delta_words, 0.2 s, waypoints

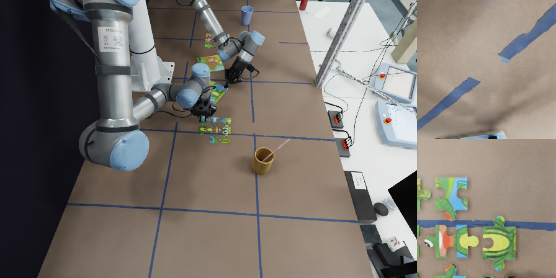R -31 965 796, 0 100 0, -100 0 6, 21. L 99 986 1053, -51 76 -40, 61 0 -79, 0. Camera 1004, 0 82 57, 100 0 0

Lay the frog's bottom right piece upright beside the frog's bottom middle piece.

R right 7 up 35 away 25 open 1 L left 1 down 4 away 3 tipaway 0
